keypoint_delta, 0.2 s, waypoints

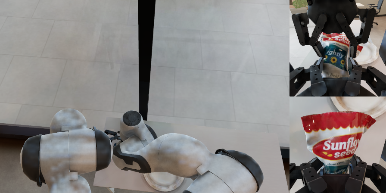R -59 1096 339, -8 100 0, -4 0 -100, 59. L -91 1097 339, 93 36 6, 4 8 -100, 51. Camera 1240, 2 87 49, 100 -2 0

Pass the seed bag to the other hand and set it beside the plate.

R500500501499499526497499474 L501500500500497540503503460
